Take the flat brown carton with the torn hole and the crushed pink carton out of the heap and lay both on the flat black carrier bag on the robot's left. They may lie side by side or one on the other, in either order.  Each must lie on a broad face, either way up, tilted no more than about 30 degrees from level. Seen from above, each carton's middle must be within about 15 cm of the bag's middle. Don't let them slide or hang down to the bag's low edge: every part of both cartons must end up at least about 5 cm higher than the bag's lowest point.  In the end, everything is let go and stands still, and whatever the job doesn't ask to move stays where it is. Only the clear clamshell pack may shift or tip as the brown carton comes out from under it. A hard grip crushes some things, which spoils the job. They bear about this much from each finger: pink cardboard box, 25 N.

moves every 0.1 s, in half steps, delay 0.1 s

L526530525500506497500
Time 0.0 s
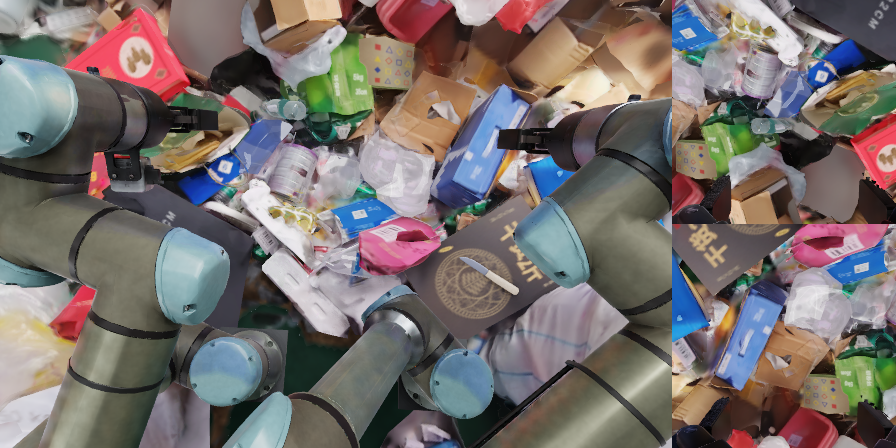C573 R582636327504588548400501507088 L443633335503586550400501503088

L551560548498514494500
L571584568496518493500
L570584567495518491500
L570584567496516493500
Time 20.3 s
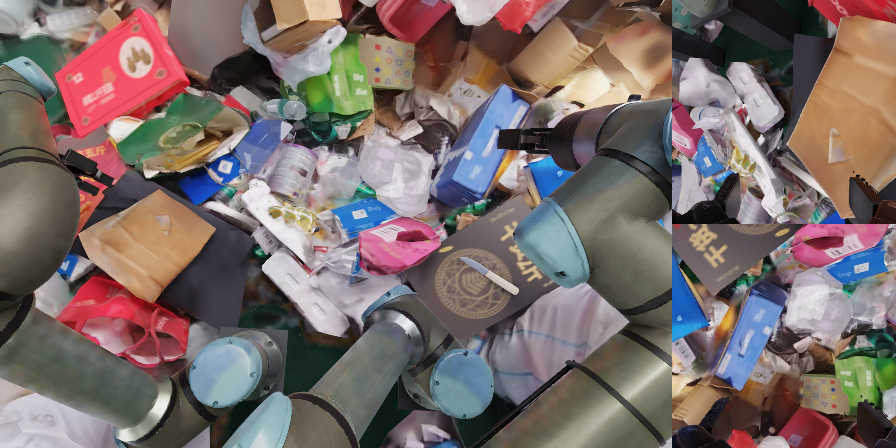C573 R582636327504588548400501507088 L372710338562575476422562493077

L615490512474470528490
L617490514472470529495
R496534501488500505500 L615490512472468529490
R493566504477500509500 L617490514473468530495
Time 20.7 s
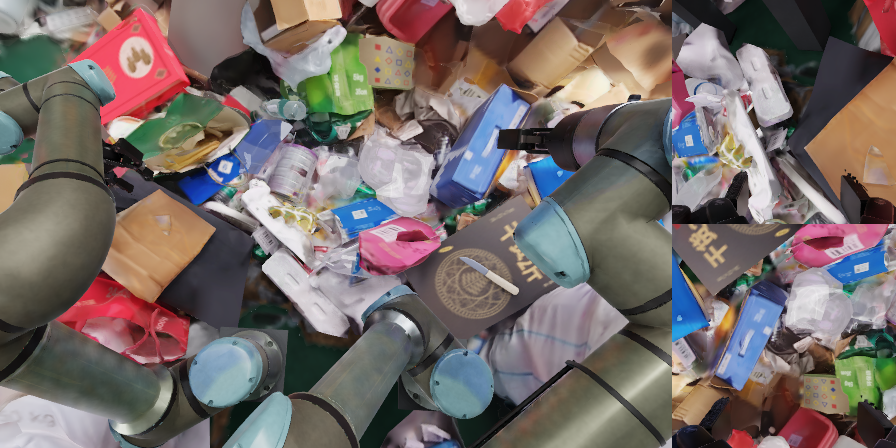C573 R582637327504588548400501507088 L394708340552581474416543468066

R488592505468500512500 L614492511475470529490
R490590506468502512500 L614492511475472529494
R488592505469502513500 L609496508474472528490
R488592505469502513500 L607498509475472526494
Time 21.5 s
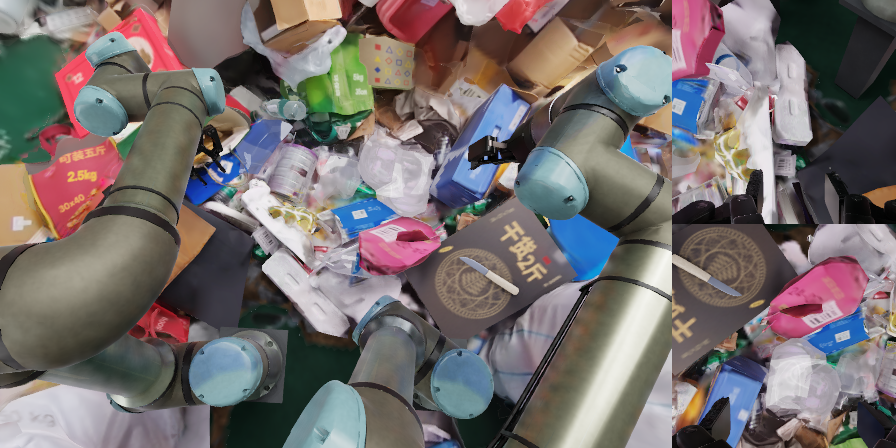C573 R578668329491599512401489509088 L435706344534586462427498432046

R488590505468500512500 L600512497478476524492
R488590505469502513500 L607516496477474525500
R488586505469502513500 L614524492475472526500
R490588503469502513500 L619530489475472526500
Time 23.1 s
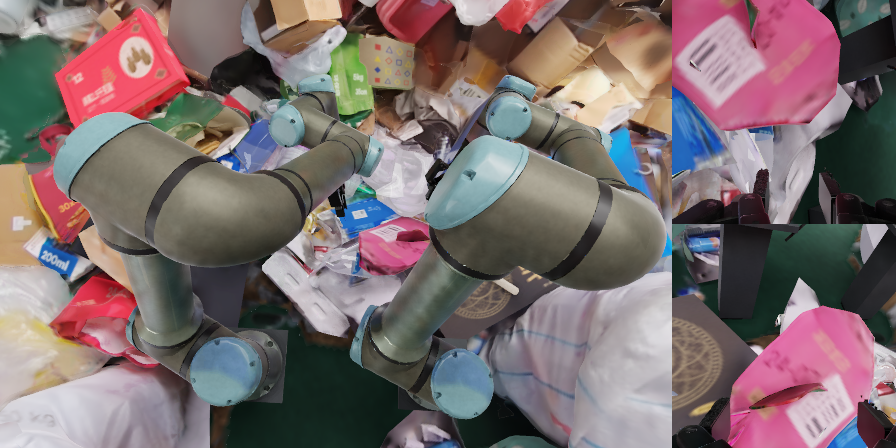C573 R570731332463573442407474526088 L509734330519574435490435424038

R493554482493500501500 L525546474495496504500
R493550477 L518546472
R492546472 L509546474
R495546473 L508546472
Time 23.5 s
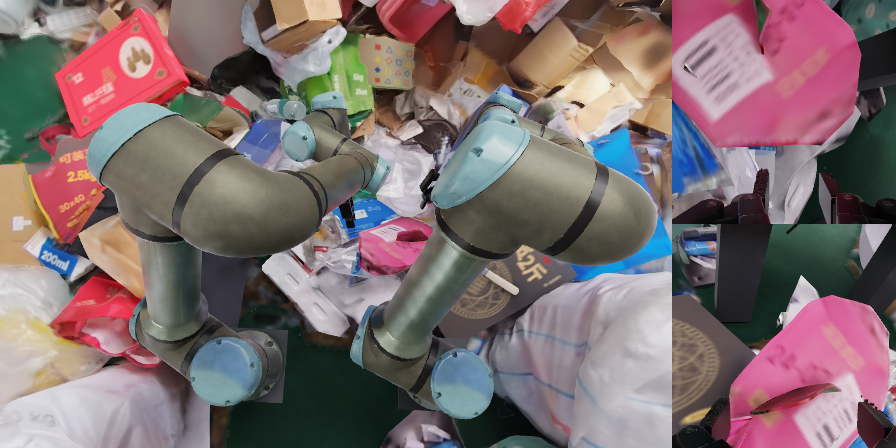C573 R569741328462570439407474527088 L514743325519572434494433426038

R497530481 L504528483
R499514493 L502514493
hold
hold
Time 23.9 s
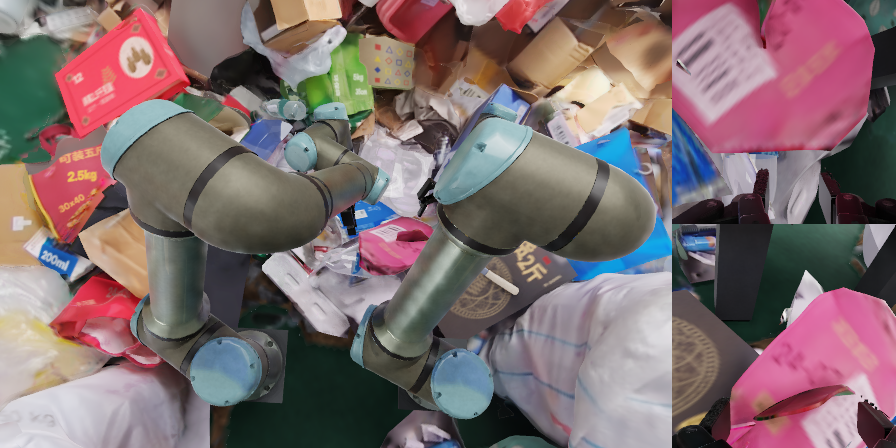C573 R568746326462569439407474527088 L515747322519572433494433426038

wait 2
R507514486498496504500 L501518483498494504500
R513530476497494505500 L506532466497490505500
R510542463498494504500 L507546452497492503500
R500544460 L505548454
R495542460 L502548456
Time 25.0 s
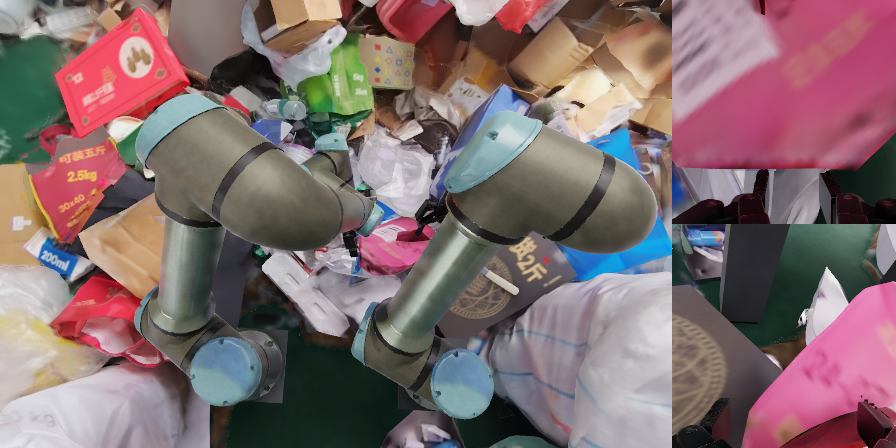C573 R568758315463568437407472525088 L517760310521572433498432426038

R480516486 L506518482
R484510490 L505510490
R486508493 L505508490
R490504495 L503504495
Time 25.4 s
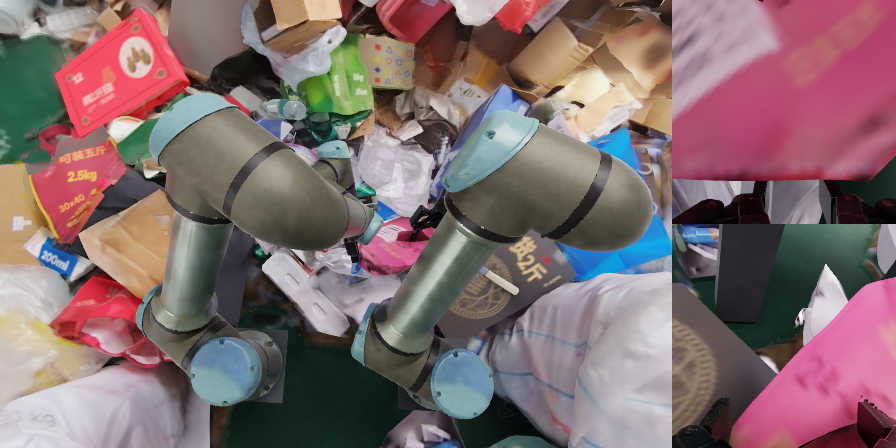C573 R565761312463568437407472525088 L518763307520572433498432426038

R492502496 L502502496
R494500500
R494500500
R497500500
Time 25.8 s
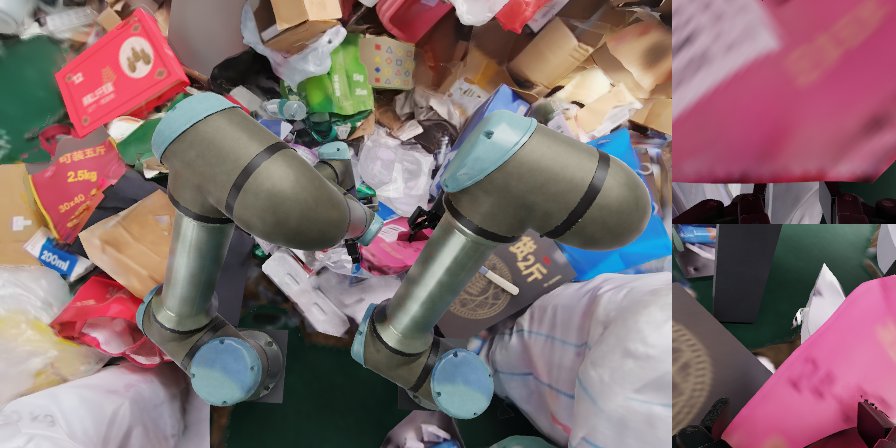C573 R564761312463568437407472525088 L518764307520572433498432426038

R497500500
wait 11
R493498498 L506500500
R493498498 L506500500
R493498498 L506500500
R494500500 L504498502
R495486491 L503484495
R496470483 L504470486
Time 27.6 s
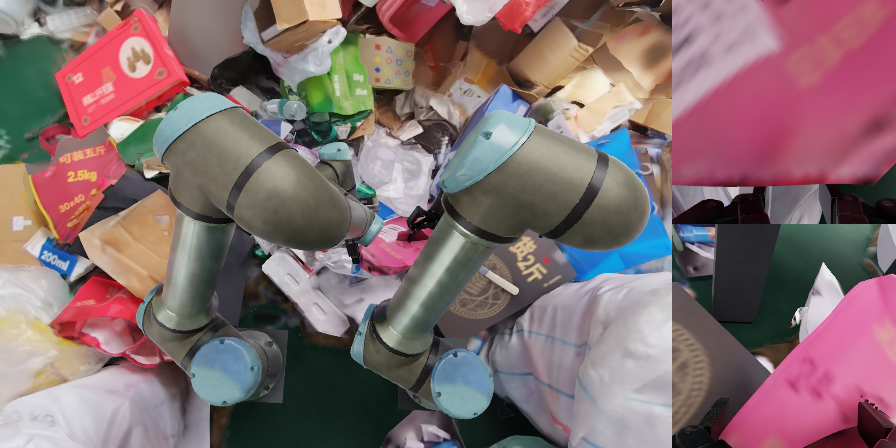C573 R563761312463568437407472525088 L518764306520572433498432427038

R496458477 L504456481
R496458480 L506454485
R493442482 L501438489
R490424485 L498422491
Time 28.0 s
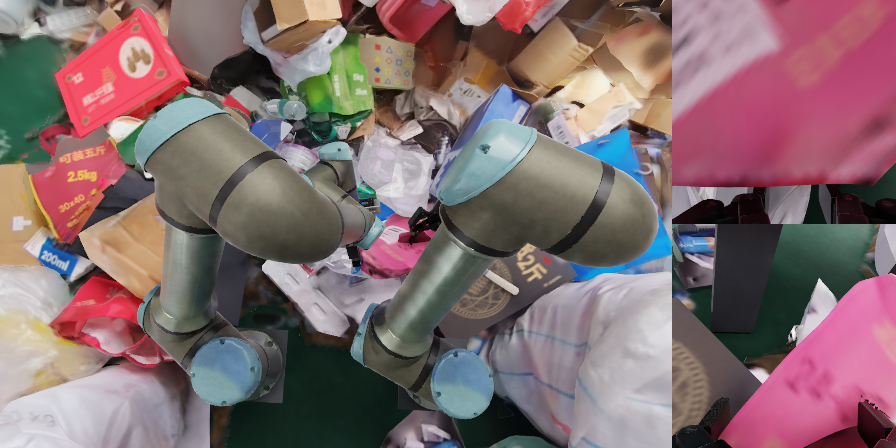C573 R563754309463568437407472525088 L518757303520572433498432427038

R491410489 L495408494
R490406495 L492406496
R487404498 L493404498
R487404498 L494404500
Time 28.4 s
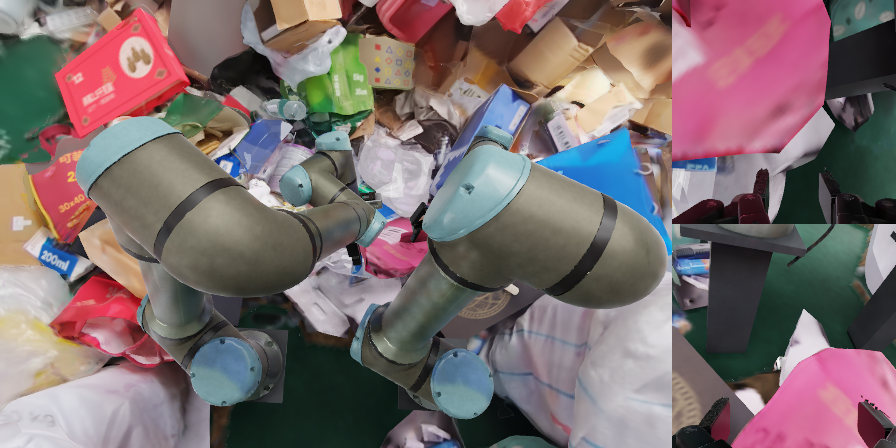C573 R561738307463568437407472525088 L517741301520571433498432427038

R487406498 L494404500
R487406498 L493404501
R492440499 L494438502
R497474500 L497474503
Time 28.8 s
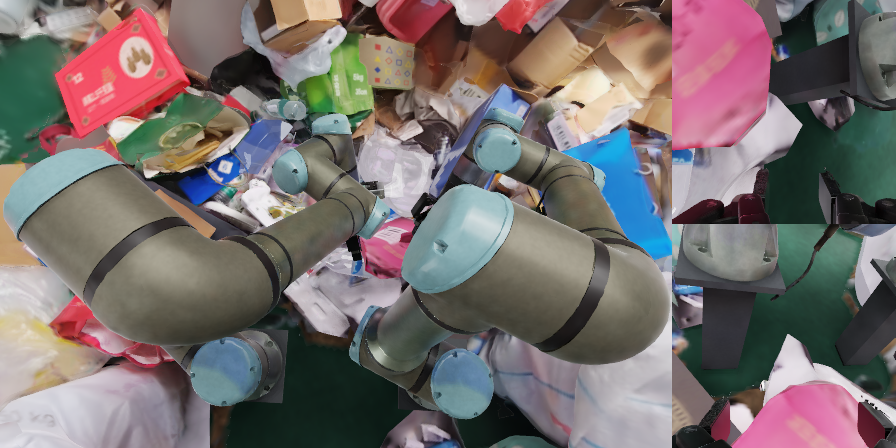C573 R558721306463568437407472525088 L516724301520571433498432427038

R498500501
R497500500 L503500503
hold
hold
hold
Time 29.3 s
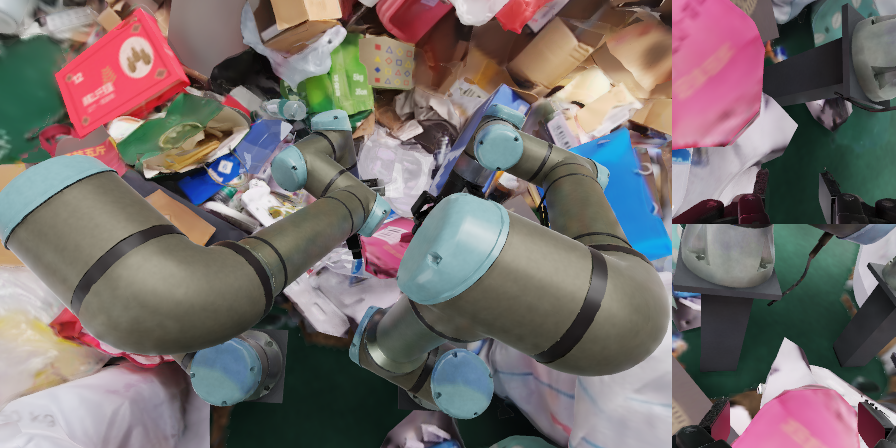C573 R558720306463568437407472525088 L517722301520572433498432427038

hold
R511520517 L500520516500496503500
R523538533501496502500 L500540531501494504500
R532552547500494503500 L501554544502492506500
R532552547501492504500 L501554544504492505500
R532554547501492504500 L501554544502490506500
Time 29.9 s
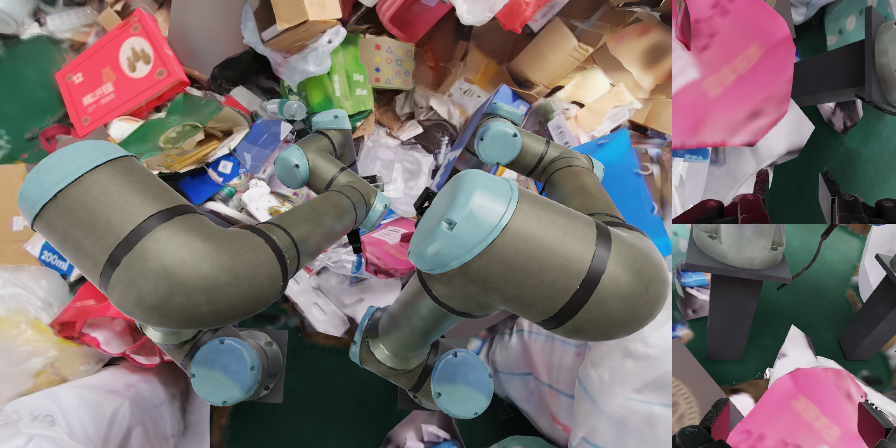C573 R562726312463568436407471523088 L517729307521573435502433426038

R532552547503492503500 L501554544502490506500
R532552547503492503500 L501554544501492504500
R532552547503492503500 L501554544503492503500
R532554547501492504500 L499534530
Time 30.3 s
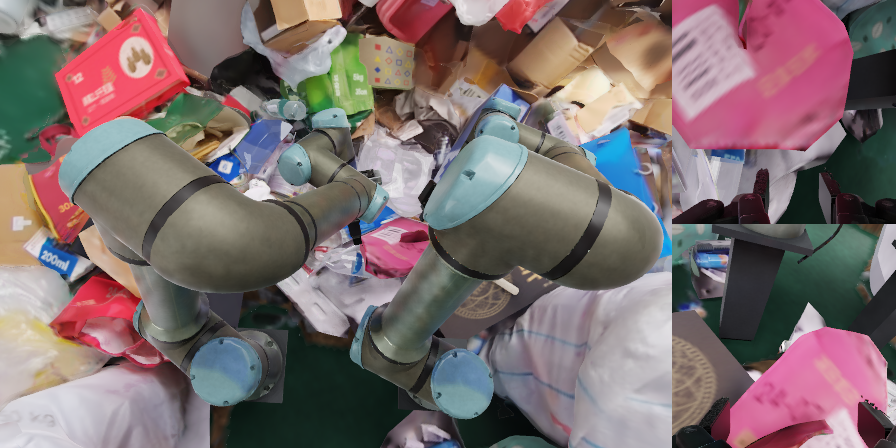C573 R567736321465568436407469518088 L517739315522574437508434425038

R532552547500492503500 L498514513
R519534529
R509514511
hold
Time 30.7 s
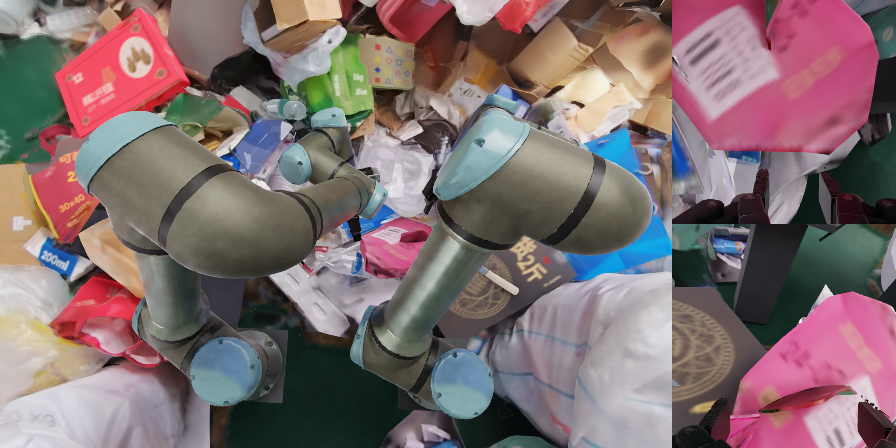C573 R572743328467568434407467514088 L517742317523575438510434425038

hold
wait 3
R500520482497504500500 L504526492496502501514
R497540463492508499500 L506554482490506501514
R497552453494506500500 L507564468492504499514
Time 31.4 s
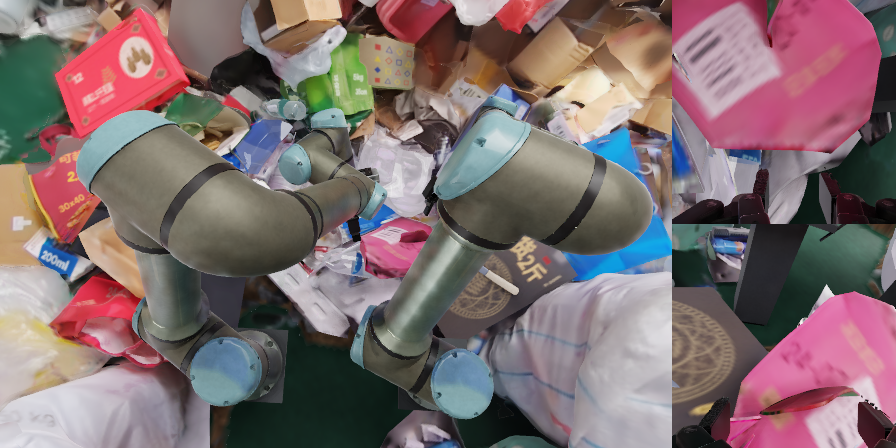C573 R572745326466567434407467515088 L517745316522574437510433426044

R497548456 L507554462
R496542461 L508546457
R496538464 L508546457
R490532469 L509538464
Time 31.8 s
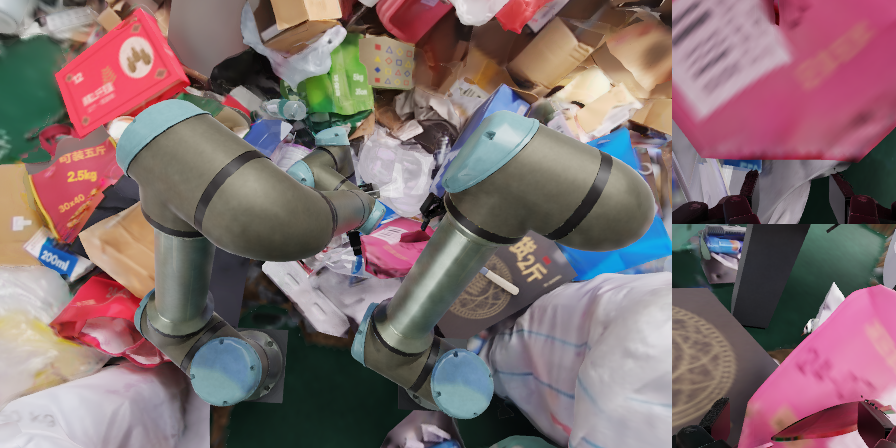C573 R571754318465566434407468517088 L518754310522572435509432427052

R484528472 L508532469
R479520478 L509524479
R479516484 L509520482
R484510490 L507512489
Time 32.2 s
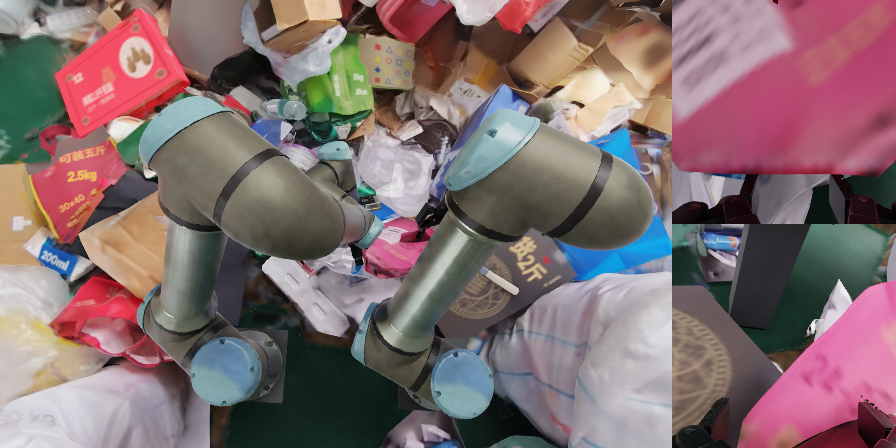C573 R569758313465566433407468517088 L520760305522572435509432427052

R486508493 L505508490
R490504495 L503504495
R493502498 L503502497
R494500500
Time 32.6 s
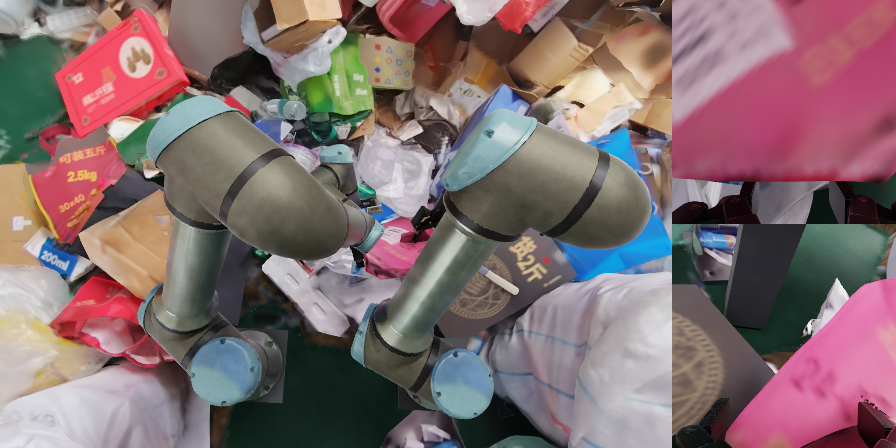C573 R566759312465566433407468517088 L520761304522572435509432427052

R496500501
hold
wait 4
L500500500499502498500
R497500500 L503500500500504497500
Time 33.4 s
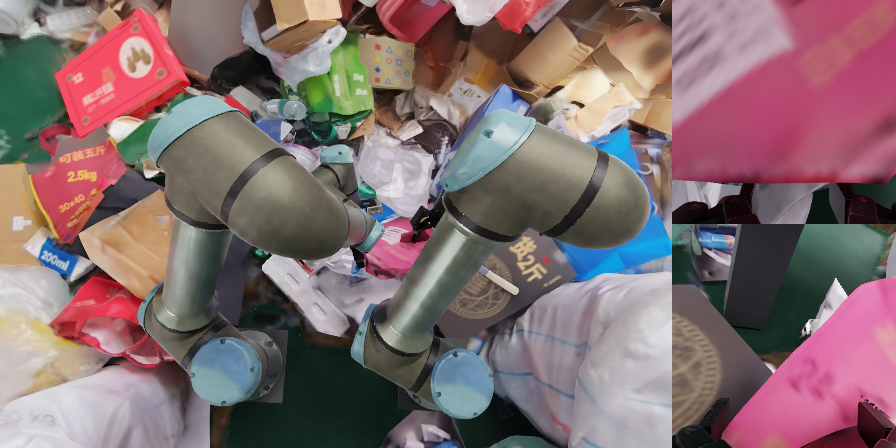C573 R566759312465566433407468517088 L521761304522572434509431428052

hold
hold
hold
R497500500
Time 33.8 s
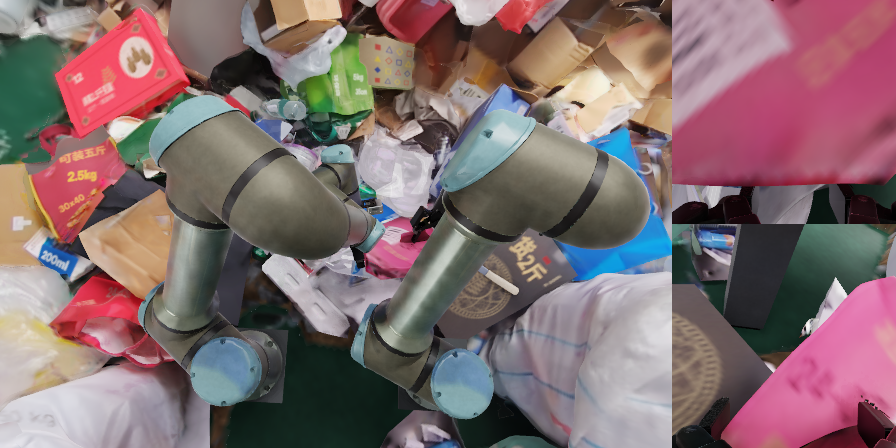C573 R566759312465566434407468517088 L521761304521572434507431428052

hold
R496500498
R496500498
R496500498
R496500498
hold
hold
L503500500
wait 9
R497496497 L503496500
R496494495 L503492497
R498486491 L503486495
R498482488 L504480492
R498478486 L505478490
R498478486 L504476489
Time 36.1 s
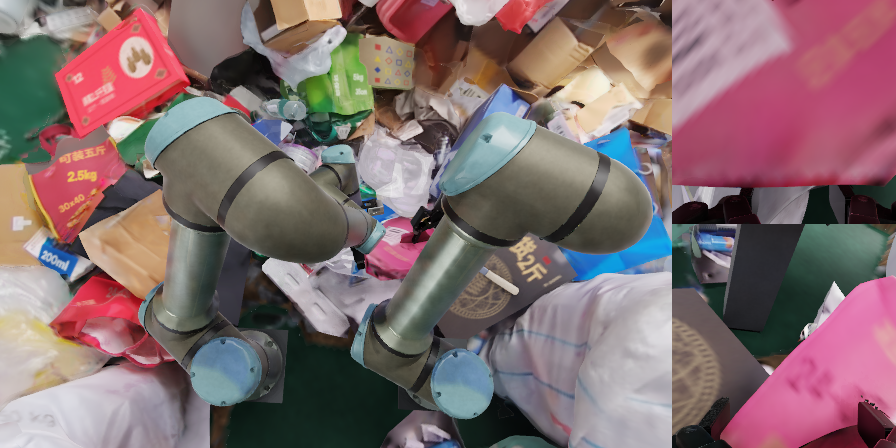C573 R566757311465566434407468517088 L521759302521572434507431428052

R498478486 L505476490
R500480487 L505476490
R499488490 L505484496
R498494494 L504492499
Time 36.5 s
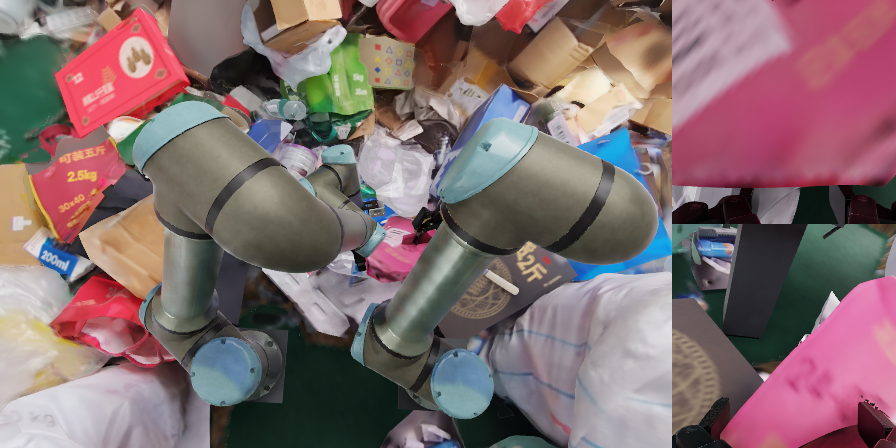C573 R566753309465566434407468517088 L521756300521572434507431428052

R497498497 L504496502
R497498497 L504496502
L504496502
L504498502
L504498502
L504498502
L503498503
L503498503
L504498502
L504498502
R498490494 L503488500
R499482493 L503480497
R496470493 L503466497
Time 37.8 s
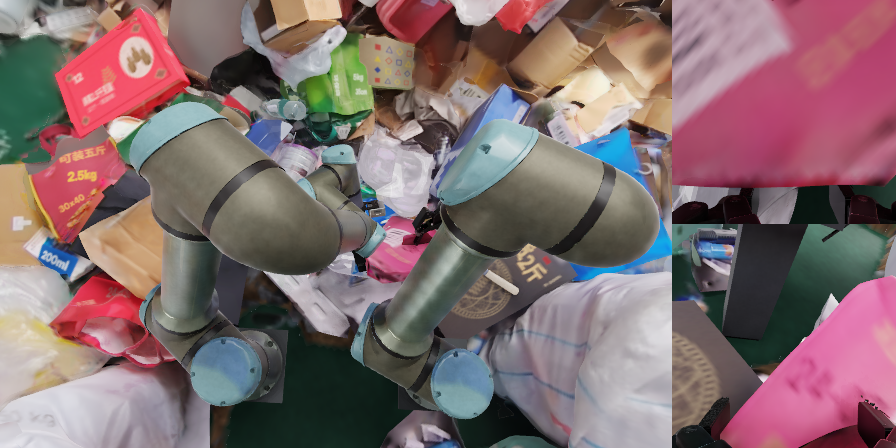C573 R566752309465566434407468517088 L521754300521572434507431428052

R495462494 L500460497
R492448494 L499446498
R490440495 L496438498
R489432496 L497428500
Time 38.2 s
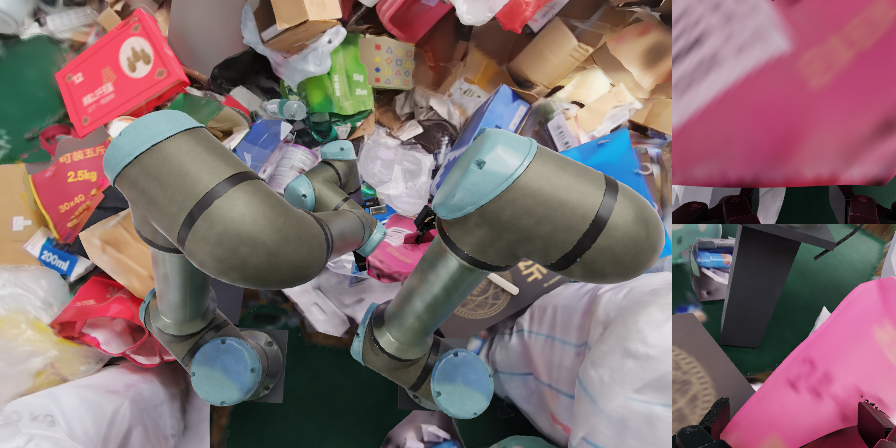C573 R566745308465566434407468517088 L521747299521572434507431428052

R489428496 L496424501
R489426496 L494424502
R486426496 L491426502
R479434497 L487432503503502497500
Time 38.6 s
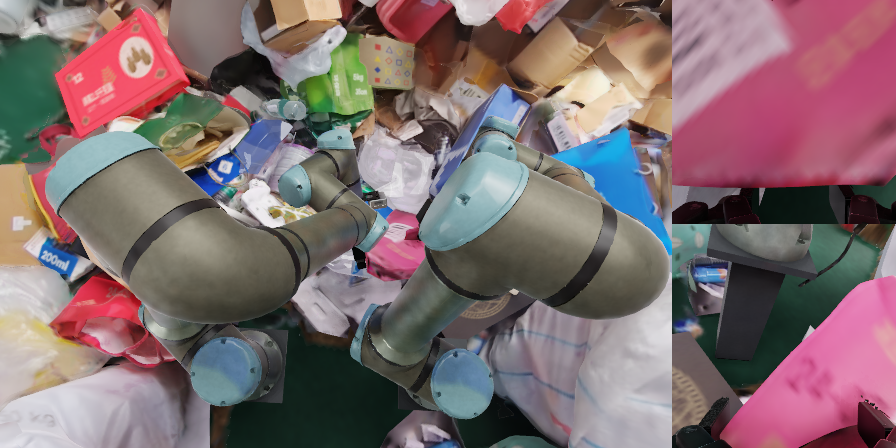C573 R564732307465566434407468517088 L519734298521572434507431428052

R473440496501502502500 L480438504
R465452499504504502500 L470448507506502500500
R457458499505504503500 L462454508508502501500
R459474498505504503500 L464470510508504501500
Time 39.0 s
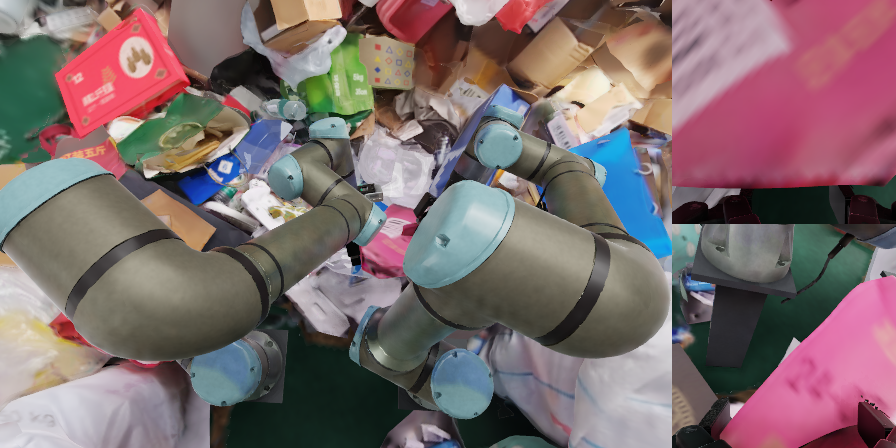C573 R559721307464567435407467518088 L514724299520573435506432427052

R462484498505504503500 L468480509507504499500
R466492497505504503500 L471488506506502500500
R466492500505502503500 L471486506507502502500
R466494500505502503500 L471492506507502502500
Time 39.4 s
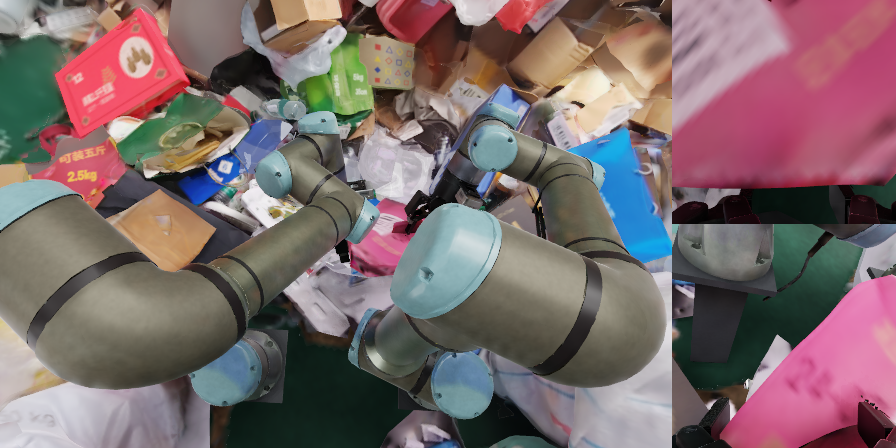C573 R553718307462569439408465518088 L508720300518576437505436424052

R466496500 L470494507506502500500
R465498499504504502500 L470496507506502500500
R465500499505504503500 L467496507506502500500
R469500500505504503500 L474496506506502500500
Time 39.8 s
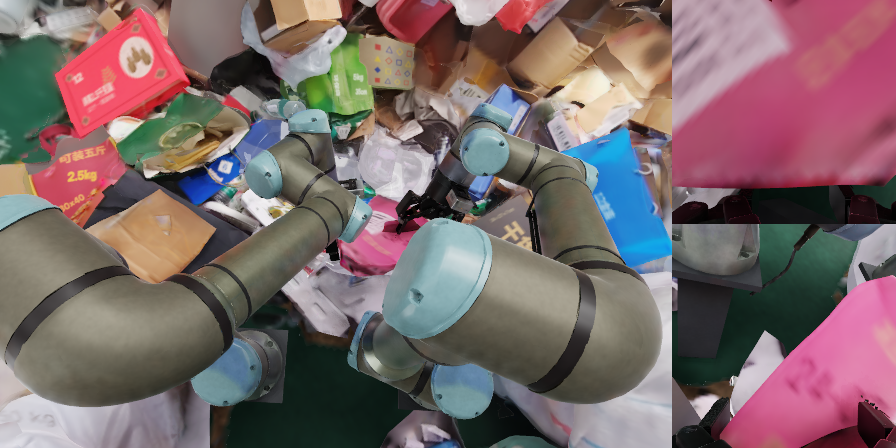C573 R548718307460571441409464519088 L502719301516578440505438421052

R469500500505502503500 L472496508506502500500
R469500500 L471496506506502500500
R465500499505502503500 L468496506507502499500
R465500499504502502500 L468496506507502499500
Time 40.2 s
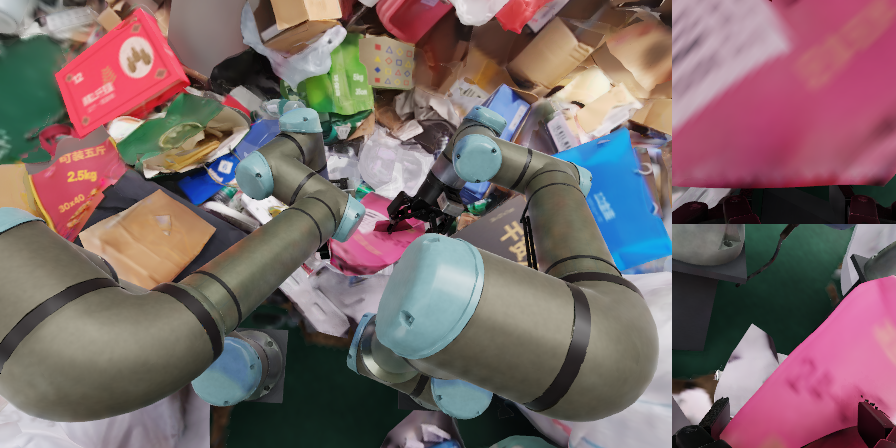C573 R542718307458572444409462518088 L497719302514580442504441419052

R469498500505504503500 L473496505506502500500
R467498502504504502500 L472498508507502502500
R467500502505504503500 L471498506507502502500
R465500499505502503500 L467496507507502502500
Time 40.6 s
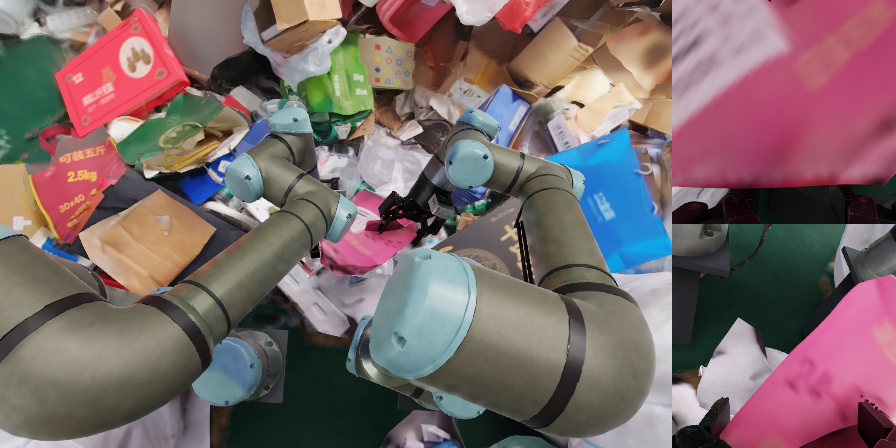C573 R537718308456573448410460519088 L491719303512583445504444417052

R466500500505502503500 L470496507506502500500
R469500500 L473496505506502500500
R469500500504502502500 L473498505506502500500
R467500499505504503500 L471496506506504500500
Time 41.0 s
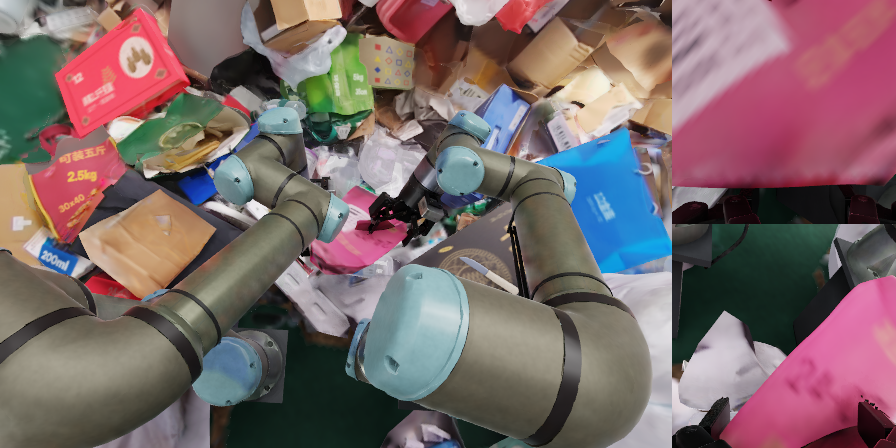C573 R531718308455575451411459519088 L486718304511585448503447415052

R466500500507504502500 L470496507506504500500
R464500501505504503500 L468496506506502500500
R469500500 L473496505506502500500
R469500500504502502500 L473498505506502500500
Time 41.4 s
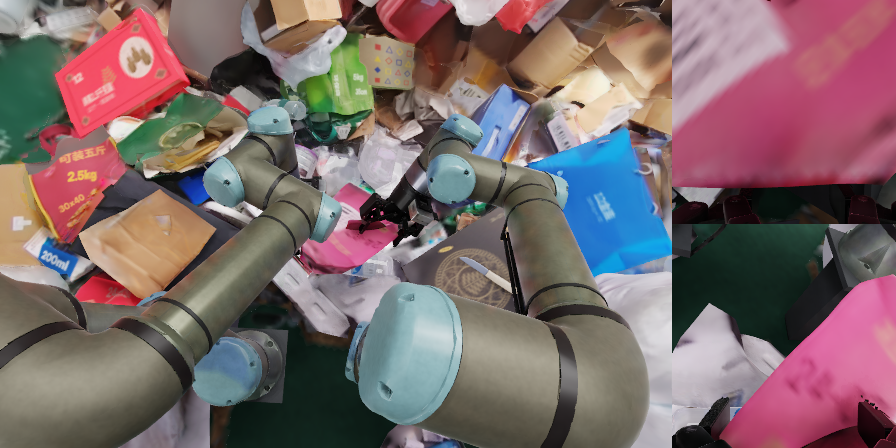C573 R526718308453576454412457519088 L480718305509586450502450413052

R469500500506502500500 L471498506506502500500
R464498501507502502500 L468496506506502500500
R464498501505504503500 L468496506507502502500
R469500500505502503500 L473496505506502500500
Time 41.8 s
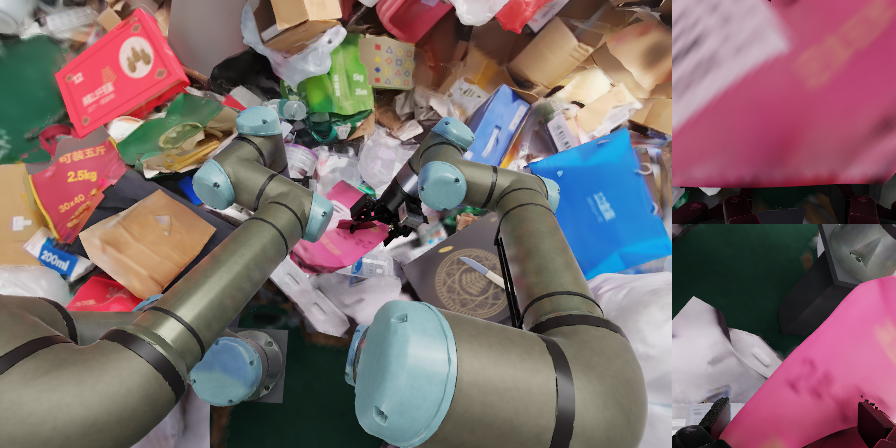C573 R520718308452577458412456518088 L474717306507588453501453412052

R469500500505504503500 L473498505506502500500
R467500499 L471496506506502500500
R464500501504504502500 L468496506507502502500
R464500501505502503500 L468496506507502502500
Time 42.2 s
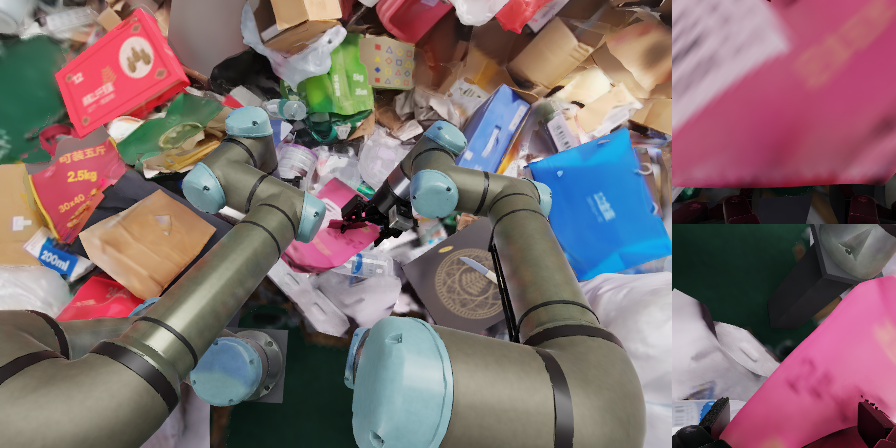C573 R515718308450578461413454519088 L469717307506590456500456410052

R469500500505502503500 L473498505506502500500
R469500500505502503500 L473498505506504500500
R469500500504502502500 L471498506506504500500
R466500500505502503500 L468498506506502500500
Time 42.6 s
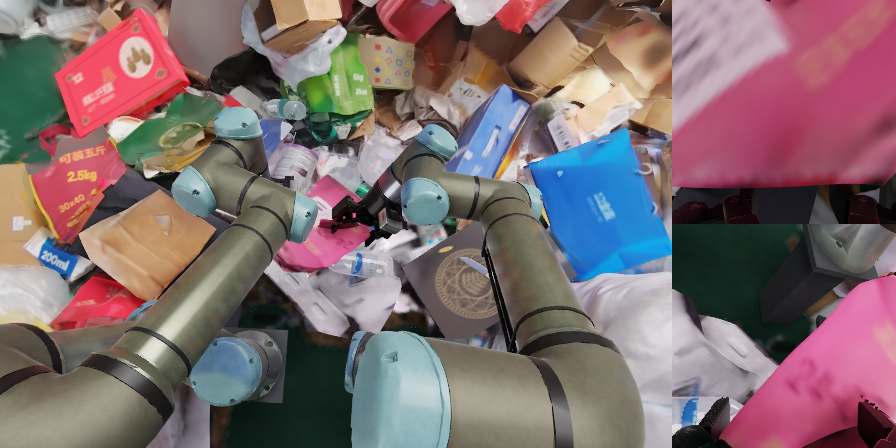C573 R509718309449578464414452518088 L463716308504591459499459409052

R464500501505502503500 L468498506506502500500
R469500500505504503500 L474498504
R469500500504504502500 L474498504506502500500
R469500500504502502500 L473498505506502500500
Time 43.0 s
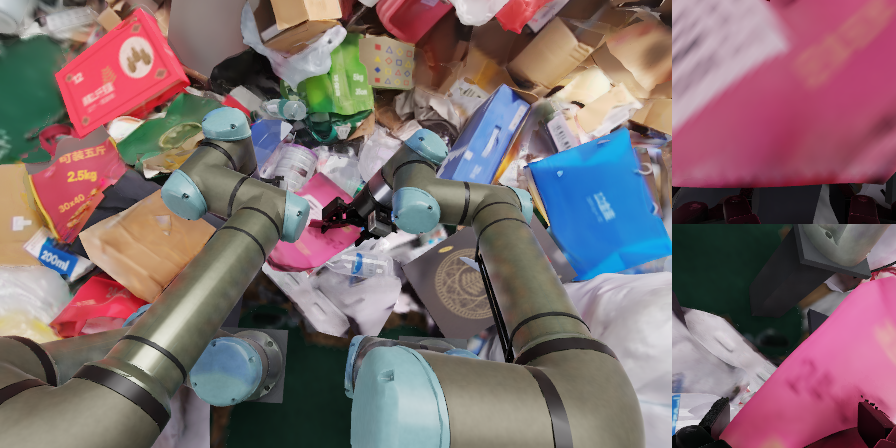C573 R504718309447579468415450518088 L458716308502592462498462408052

R464500501507502502500 L468496506507502502500
R466500500507502502500 L468496506507502502500
R472500500504502502500 L474498504506502500500
R472500500504502502500 L474498504506502500500
